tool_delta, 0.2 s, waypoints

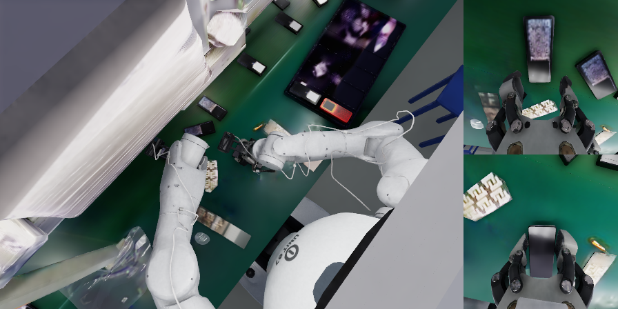R 33 922 196, -41 90 17, 39 0 92, 56. L -194 911 172, -30 94 14, 40 -1 92, 71. Camera 952, 0 98 20, 100 0 0

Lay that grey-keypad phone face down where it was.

R498501505500500500481 L505498502501501500501
